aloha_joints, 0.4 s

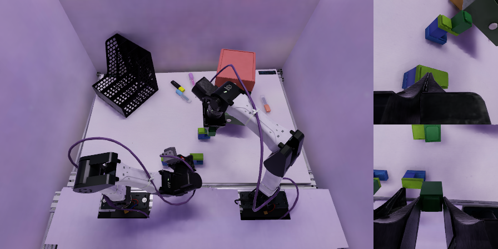R joints 44 100 107 -83 12 41, 248 -78 219, 32 3 -95, 3 -100 -2, 31. L joints -86 85 32 5 -70 -85, 169 14 92, 95 -16 -25, 3 -79 61, 0. Camera -185 8 952, 52 2 -86, 0 -100 -2
[-1.505, 1.480, 0.562, 0.094, -1.224, -1.483, 0.00, 0.769, 1.737, 1.874, -1.447, 0.207, 0.720, 0.37]

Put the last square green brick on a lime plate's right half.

[-1.505, 1.480, 0.562, 0.094, -1.224, -1.483, 0.00, 0.954, 1.673, 1.650, -1.321, 0.291, 0.949, 0.20]
